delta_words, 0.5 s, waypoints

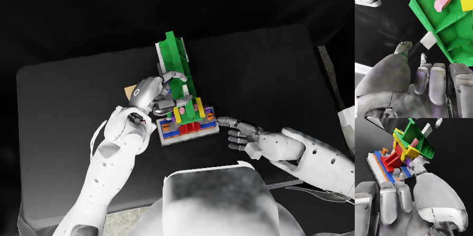R 137 933 208, -95 2 31, -1 -100 5, 32, tips -45 -75 196, -41 -116 196, -23 -78 94, -2 -80 88, 17 -86 79. L 24 797 276, 84 49 22, -25 0 97, 41, tips -56 71 192, -54 123 193, -27 82 91, -7 83 86, 12 89 76. Camera 1101, 0 97 23, 100 0 0

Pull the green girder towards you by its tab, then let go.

R away 1 tipaway 0 open 1t500499500i501502500m500500500r500500500 L up 29 tipaway 0 open 3t500500500i500500500
